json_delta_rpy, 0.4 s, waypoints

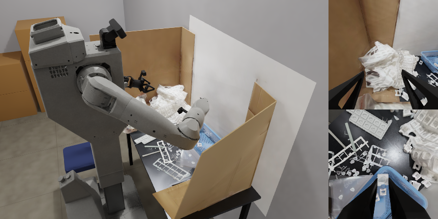R 527 -35 108, -32 28 -91, 68 73 -1, 26. L 415 345 233, 93 2 -36, 2 -100 0, 89. Camera -76 -1204 1138, 30 77 -56, 93 -36 0

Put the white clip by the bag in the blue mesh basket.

{"right": {"position": {"x": 69.1, "y": -130.2, "z": -16.8}, "rotation": {"roll": -3.1, "pitch": -5.3, "yaw": -11.4}, "grip": 0.18}, "left": {"position": {"x": 0.0, "y": 0.0, "z": -0.2}}}
